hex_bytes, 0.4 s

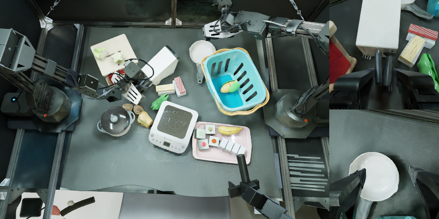R 186 806 608, -23 88 42, 96 14 24, 63. L -102 866 417, 54 68 49, 70 -4 -72, 29. Camera 909, -1 94 34, 100 1 0

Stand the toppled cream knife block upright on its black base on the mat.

80080080080080080000093A83C7B27DA7FC79EB3F
